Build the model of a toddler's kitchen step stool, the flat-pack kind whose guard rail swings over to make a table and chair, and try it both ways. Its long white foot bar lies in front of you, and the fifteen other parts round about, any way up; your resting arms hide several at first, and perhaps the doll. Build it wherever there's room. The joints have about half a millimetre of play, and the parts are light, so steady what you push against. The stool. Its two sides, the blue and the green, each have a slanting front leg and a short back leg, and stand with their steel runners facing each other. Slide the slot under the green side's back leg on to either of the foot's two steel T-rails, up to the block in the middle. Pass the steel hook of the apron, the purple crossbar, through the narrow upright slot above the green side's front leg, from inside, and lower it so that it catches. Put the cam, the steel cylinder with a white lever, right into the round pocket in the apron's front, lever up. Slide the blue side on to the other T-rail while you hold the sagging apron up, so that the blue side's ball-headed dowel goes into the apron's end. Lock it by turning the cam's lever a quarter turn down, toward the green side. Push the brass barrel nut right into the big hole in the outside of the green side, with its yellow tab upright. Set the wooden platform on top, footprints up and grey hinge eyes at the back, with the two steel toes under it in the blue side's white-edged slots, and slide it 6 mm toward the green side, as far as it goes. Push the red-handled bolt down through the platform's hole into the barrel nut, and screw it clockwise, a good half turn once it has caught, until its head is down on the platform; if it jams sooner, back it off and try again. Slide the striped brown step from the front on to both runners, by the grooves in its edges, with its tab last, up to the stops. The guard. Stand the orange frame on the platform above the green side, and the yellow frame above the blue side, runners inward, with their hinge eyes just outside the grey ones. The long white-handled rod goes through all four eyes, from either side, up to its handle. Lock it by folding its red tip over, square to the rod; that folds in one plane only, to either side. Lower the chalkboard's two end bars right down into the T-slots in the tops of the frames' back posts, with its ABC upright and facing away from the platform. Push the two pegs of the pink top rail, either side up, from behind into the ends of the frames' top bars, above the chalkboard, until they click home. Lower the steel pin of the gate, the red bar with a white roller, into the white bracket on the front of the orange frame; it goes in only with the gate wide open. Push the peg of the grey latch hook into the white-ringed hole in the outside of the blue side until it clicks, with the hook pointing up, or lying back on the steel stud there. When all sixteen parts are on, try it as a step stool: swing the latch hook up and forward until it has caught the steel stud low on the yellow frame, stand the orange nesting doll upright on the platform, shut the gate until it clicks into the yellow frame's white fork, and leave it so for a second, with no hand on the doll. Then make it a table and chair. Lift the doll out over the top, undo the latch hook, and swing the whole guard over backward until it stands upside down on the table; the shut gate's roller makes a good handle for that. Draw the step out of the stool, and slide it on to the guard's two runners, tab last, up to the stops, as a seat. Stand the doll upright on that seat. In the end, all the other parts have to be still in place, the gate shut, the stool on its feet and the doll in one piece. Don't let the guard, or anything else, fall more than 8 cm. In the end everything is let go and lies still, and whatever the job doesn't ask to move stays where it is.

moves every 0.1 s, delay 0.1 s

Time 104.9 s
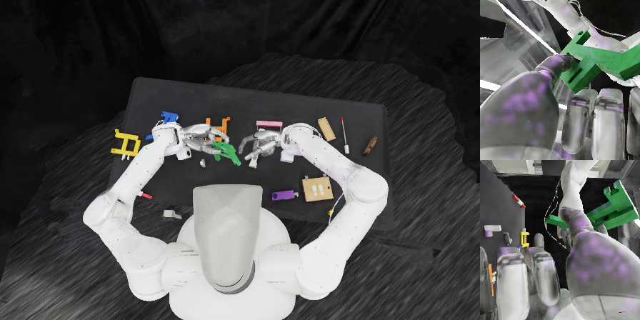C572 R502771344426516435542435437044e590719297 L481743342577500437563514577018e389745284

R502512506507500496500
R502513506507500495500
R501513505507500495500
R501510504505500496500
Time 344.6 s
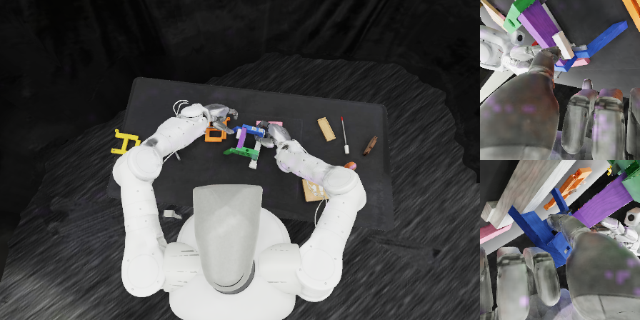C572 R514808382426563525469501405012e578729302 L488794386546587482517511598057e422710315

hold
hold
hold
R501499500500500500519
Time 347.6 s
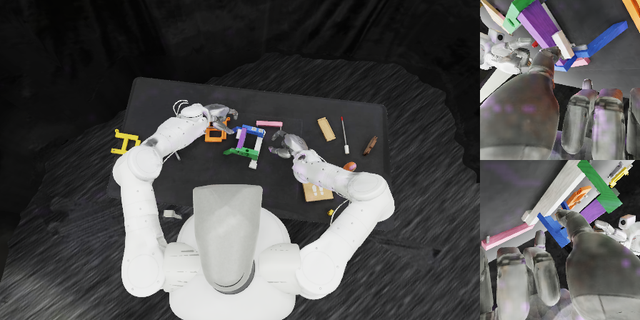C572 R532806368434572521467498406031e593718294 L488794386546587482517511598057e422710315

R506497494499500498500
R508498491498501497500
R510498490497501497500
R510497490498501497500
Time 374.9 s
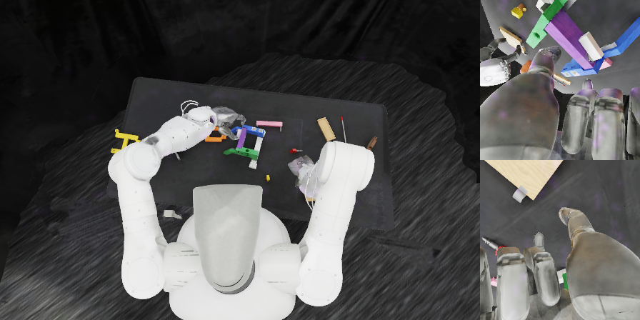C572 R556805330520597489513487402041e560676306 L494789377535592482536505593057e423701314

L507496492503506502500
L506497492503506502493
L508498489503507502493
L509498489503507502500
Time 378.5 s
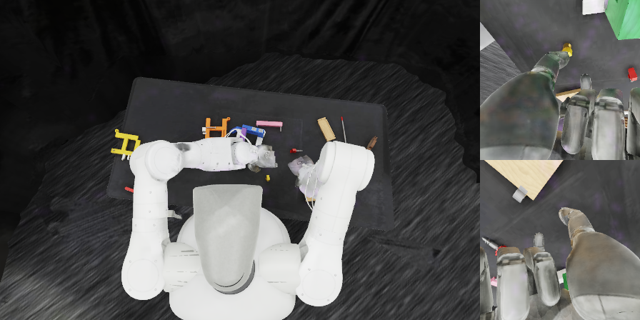C572 R556805330520597489513487402041e560676306 L521796339501600509594496534033e439696315

L505505494502504502500
L504505495502503502500
L503506495502503501500e495513502
L504506495501503501500e493516502
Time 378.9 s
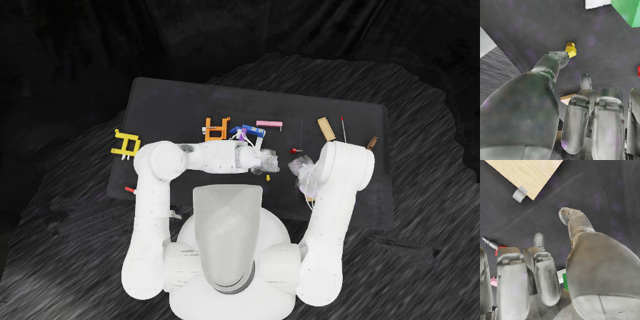C572 R556805330520597489513487402041e560676306 L523799336499599512596498528033e441698316

L503505496501502501500
L503504496501503501500
L503504496501503501500
L502504496e496511501
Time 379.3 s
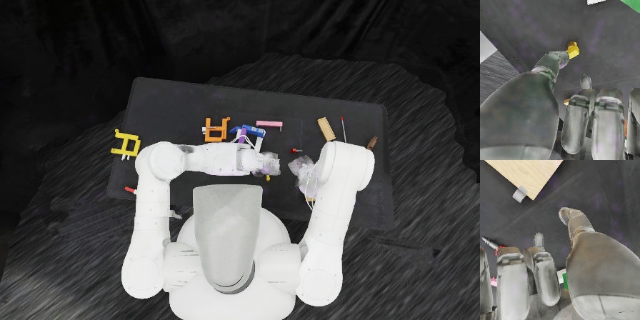C572 R556805330520597489513487402041e560676306 L525801335498599513597499524033e440703316

L502504497501502501500e493514501
L501504497
L502503497501502500500
L502502498
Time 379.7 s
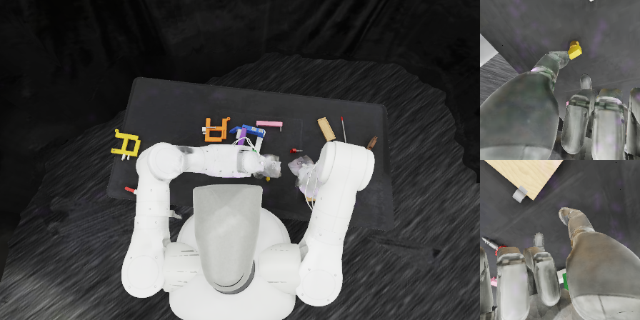C572 R556805330520597489513487402041e560676306 L525802333498599515598499521033e439706316

L502502498501501501500
L502503498e495511500
L501503498501502501500e493514500
L500503498
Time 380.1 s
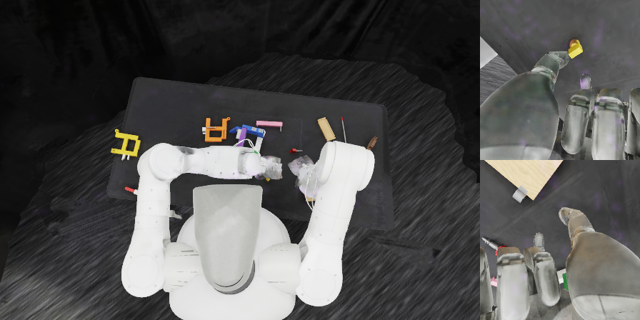C572 R556805330520597489513487402041e560676306 L526803332497599516598500519033e439708317

L501503498
L502503498500501500500
L502503498501502500500
L502503498e497510500
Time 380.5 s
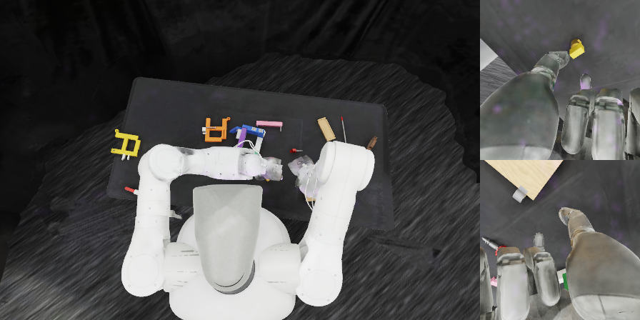C572 R556805330520597489513487402041e560676306 L527804331497599517598500518033e439710317

L501502499e495511500
hold
hold
hold
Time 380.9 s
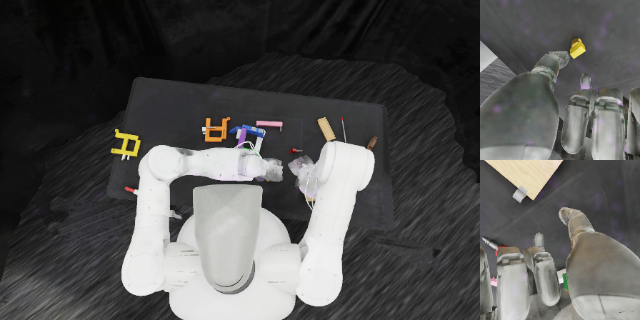C572 R556805330520597489513487402041e560676306 L527805331497598517599500517033e438713316

hold
L499502500500504500500
L498504500500507500500
L499509500500505499500
L500513501
L500514501e499517499
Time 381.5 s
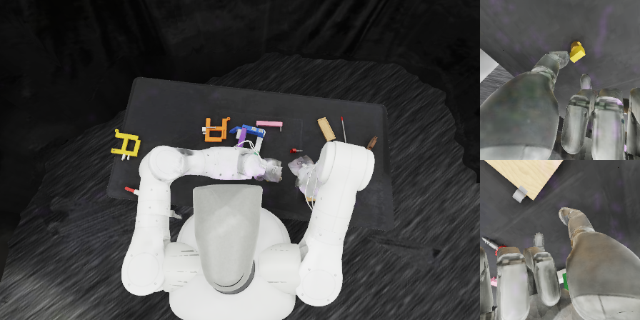C572 R556805330520597489513487402041e560676306 L527808331499598518599499510033e438714316

L500510500500501500500e497515498
L499510500
L500512501
L500512500
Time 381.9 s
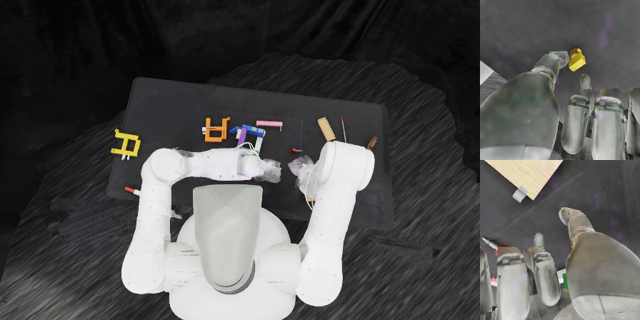C572 R556805330520597489513487402041e560676306 L526812332499598518600499510033e438719316

L501508499499501500491
L501505499499501500491e498511498
L501504498500500500489e496511498
L500504498500499500493
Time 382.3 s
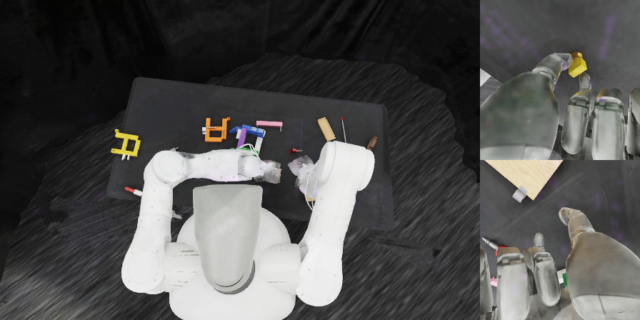C572 R556805330520597489513487402041e560676306 L527815332499599517600499509022e439723315

L501502499500500500493
hold
L501500499500500500487
L501500499500500500489e497505499
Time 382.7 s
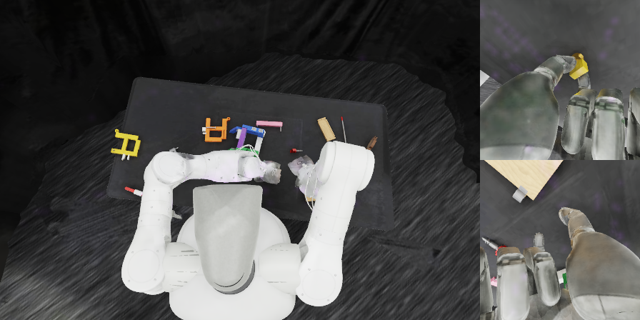C572 R556805330520597489513487402041e560676306 L527816331499599517600499509011e438724315

L500500499500500500494e497505499
L499501500500500500494
L500500500500500500494
L500496500
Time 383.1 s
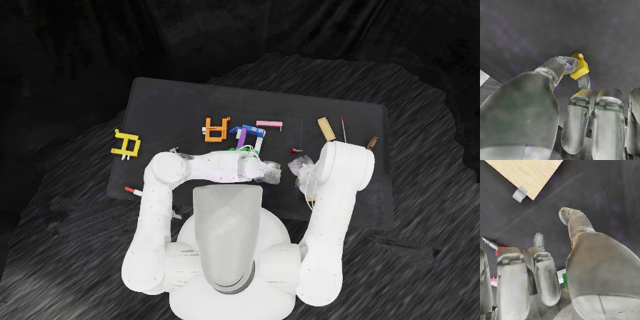C572 R556805330520597489513487402041e560676306 L527816331499599517600499509009e438725315

L500492500
L500488501
L500486500
L500485500
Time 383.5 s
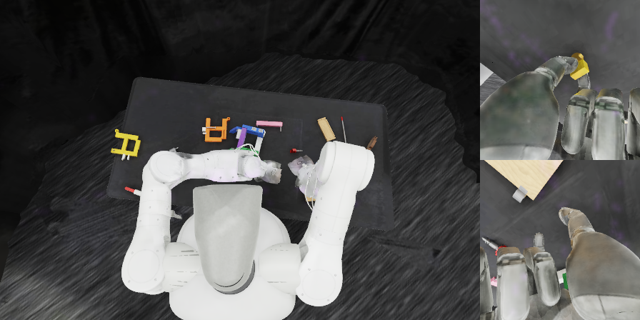C572 R556805330520597489513487402041e560676306 L527813331499599517600500509009e437723315

L500490500
L500493501e494503499
L500492501e493504499
L500495500
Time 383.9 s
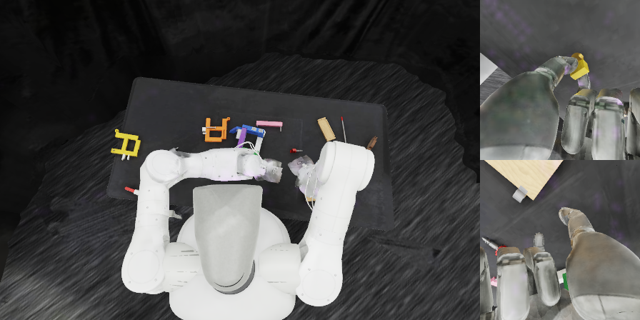C572 R556805330520597489513487402041e560676306 L527808331499599517600499509009e435722316

hold
hold
hold
R499494501 L501499499499499499494
R498488503500500501500 L501498496497498499494
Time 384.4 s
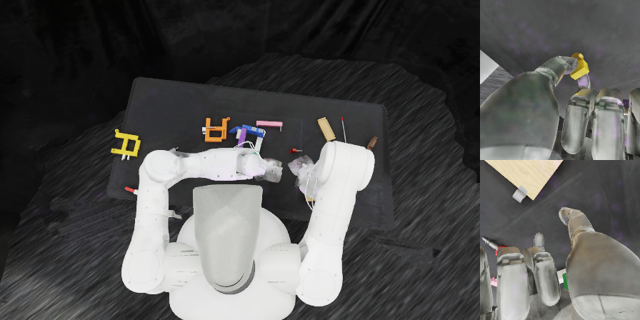C572 R556805331520597489513487402041e560675306 L527808331499599517600499509009e434722315

R497487503500501502500 L502498495496498499494
R497488503500501503500 L502499496496498498494
R497487504500501503500 L502499496496497498494
R497487504501501502500 L502498495497497499494
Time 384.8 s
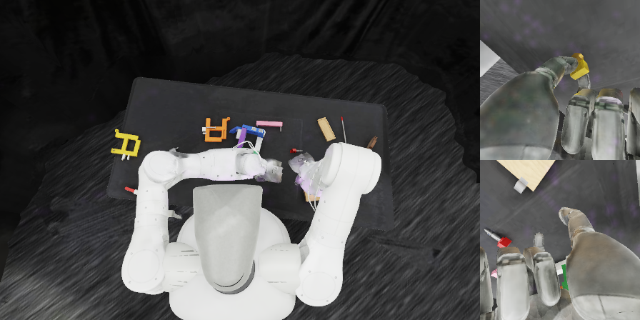C572 R555799332516598489512487402041e561671303 L528807329501599511599498512009e434723315

R497487504501501502500 L502498495497498499494
R497487504500501503500 L502498496496498498494
R497487504500501503500 L502498496496497498494
R496487504500502502500 L502499495496497499494
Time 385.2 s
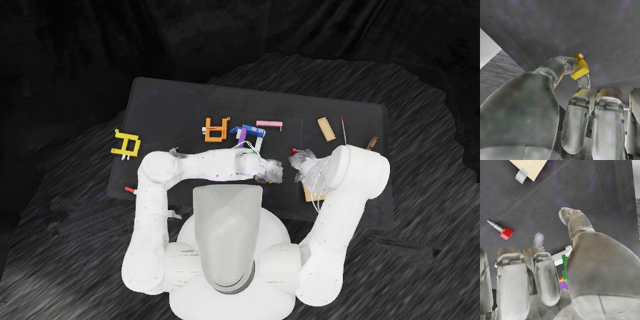C572 R554794334512599490511488401041e563667300 L529806327502600506599497516009e433724315

R497491503 L502499496497498499494e497508498
R497491503500501502500 L502499497497498499494e496508498
R496489504501501504500 L501499496497498499494
R496488506501501504500 L502498496496498499494
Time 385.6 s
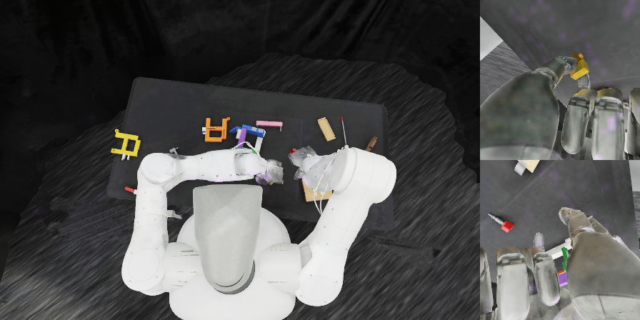C572 R553789336508599490510490401041e565663297 L529806325503600501598496520009e431727314

R495488506500502504500 L502498496496498498494
R495487506500502503500 L502498496496498498494
R496487506501501503500 L502498496496497499494
R496488505501501504500 L502498495496497499494
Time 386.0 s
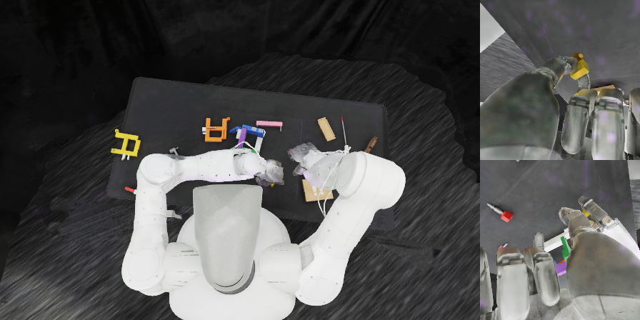C572 R551784338504600491508491401041e567661294 L530805324505600496597496523008e431728314

R495488505500502504500 L502498495496497498494
R497493503 L501499498
R497493504501501502500 L501499498498499499494
R495491506501501504500 L502498497497498499494
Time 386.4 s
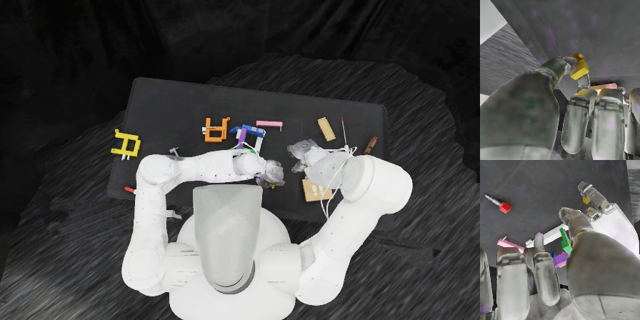C572 R550780340499600492507492401041e569659291 L531804322507599491596495526008e430729314

R494489507500502505500 L503498496496497499494
R495489507500502504500 L503498496496497499494
R494489507501502504500 L502498496496497499494
R494489507501502504500 L502498496496497499494
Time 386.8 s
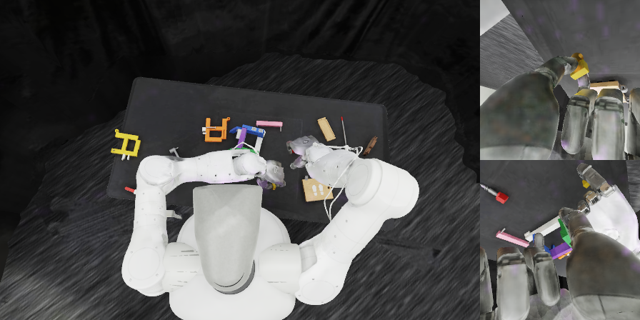C572 R547775343492599493504493400041e572658288 L532803320509599486595496531008e430730313

R494489507501502505500 L502498496496498498494
R495491506501501504500 L502498497497498498494
R495492507500501504500 L502497496496498499494
R494492508500502505500 L502497496495497499494
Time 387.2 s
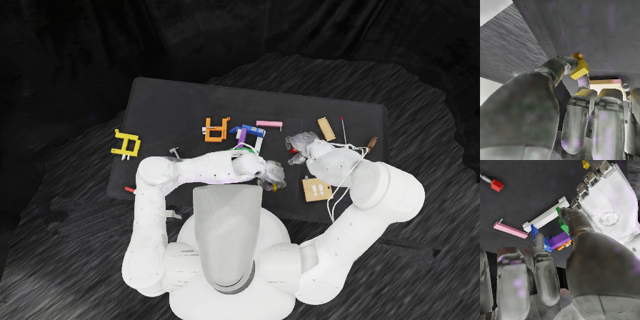C572 R545771346486599494502495400041e574658286 L533802319511597480594496534008e429732313

R493492509501503506500 L502497496495497498494
R493492509501503506500 L502497496495497498494
R493492508501502505500 L503497495495497499494
R493492508501502505500 L503497495495496499494
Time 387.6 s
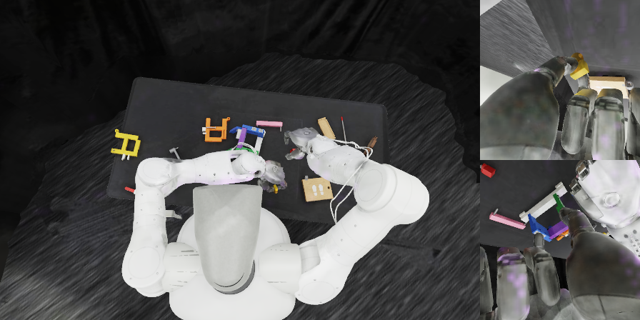C572 R542768349478598496499496400041e577659286 L533801317514596474593497538008e428733312

R495494506500501504500 L502498497497497499494
R494497506500502504500 L501498498496498499494
R492497509501503506500 L503497496494497498494
R492497511501503507500 L503496496494496498494
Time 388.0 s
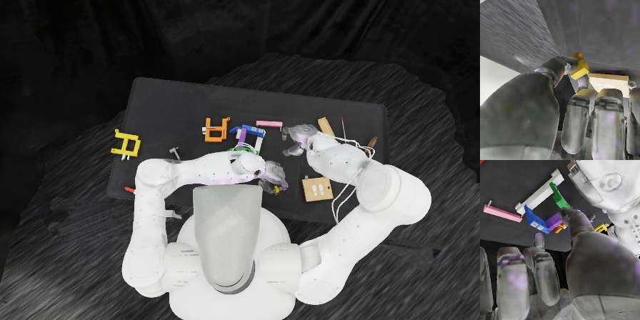C572 R540766353472596498497497400041e578660286 L534800315517594469591498542008e428734311

R492497511501503507500 L503496496494496498494
R491497510501503507500 L503496496494496498494
R494498506500501504500 L501498497496498499494
R495501507500501504500 L501498497496498499494
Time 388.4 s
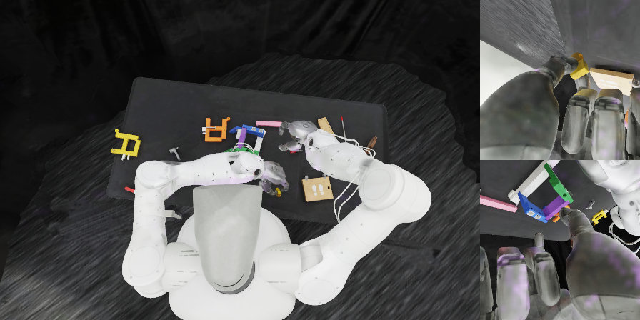C572 R537765357463593501493498400041e581663287 L536798314521590462589499546008e427736311

R492503510501503506500 L503496497495496499494
R491504510501503507500 L503496497494496499494
R492504510501503507500 L503496496494497498494
R492503510501503507500 L502496496494496498494
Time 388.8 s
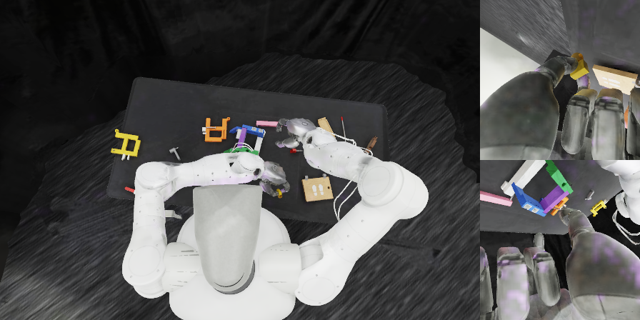C572 R534766361455589504490499401041e582667290 L537797312524587456586502550008e426738310

R494502507500502504500 L502497498496497499494
R495505506500501504500 L501497499496498500494
R494508508501502505500 L502496498495497499494
R493509508501503505500 L502497498495497499494
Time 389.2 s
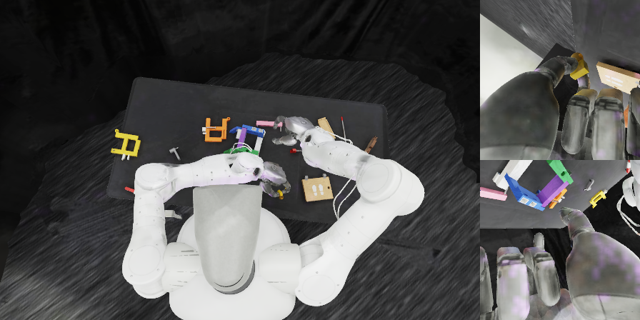C572 R531768365448585506487499401041e583672292 L537795311527583451584505554008e426739309

R493508508501502505500 L502497498495497499494
R493508509501502506500 L502496498495497499494
R493509509500502506500 L502496497495497498494
R495506505500501504500 L501498498497498499494
